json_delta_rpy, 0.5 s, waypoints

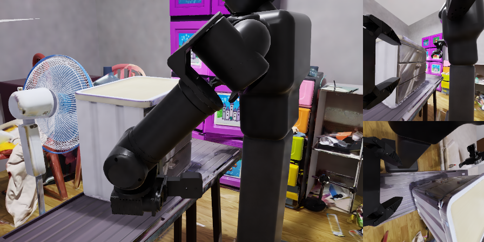R 214 -106 252, 7 57 -82, 99 -13 0, 94. L 155 395 225, 43 -90 0, 0 0 -100, 94. Camera -286 998 540, 50 -82 -29, -85 -52 0

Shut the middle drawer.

{"done": true}
